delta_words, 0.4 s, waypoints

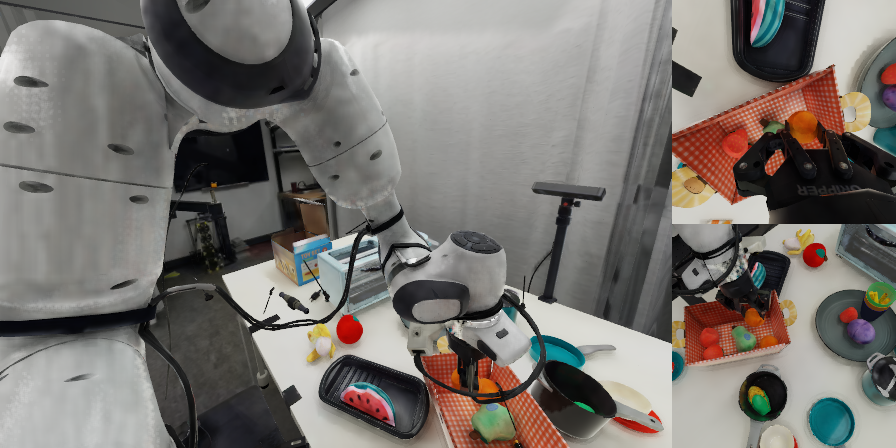R 227 488 416, 9 98 17, 37 -20 91, 46. Camera 590, -3 29 96, 100 9 0

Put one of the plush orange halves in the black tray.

R left 54 up 53 away 11 tipnear 3 ccw 21 close 40
